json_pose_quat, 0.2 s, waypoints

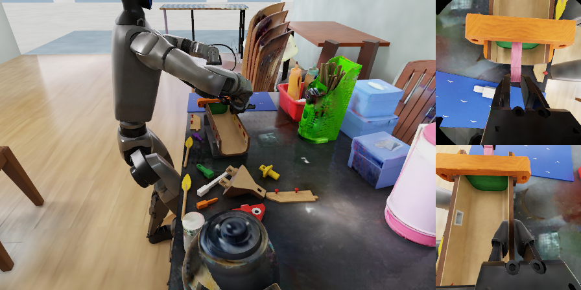R 280 -87 92, 15 67 -73, 98 -21 0, 8. L 274 84 96, -10 -44 -89, -99 17 3, 15. Camera -124 -886 519, 33 78 -54, 92 -39 0
{"right": {"position": [0.280, -0.087, 0.092], "rotation": [0.230, -0.724, -0.584, -0.286], "gripper": 0.008}, "left": {"position": [0.274, 0.084, 0.096], "rotation": [0.188, 0.630, -0.741, 0.137], "gripper": 0.015}}

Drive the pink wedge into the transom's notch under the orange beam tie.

{"right": {"position": [0.278, -0.086, 0.090], "rotation": [0.233, -0.724, -0.585, -0.280], "gripper": 0.000}, "left": {"position": [0.271, 0.080, 0.096], "rotation": [0.198, 0.615, -0.750, 0.146], "gripper": 0.000}}
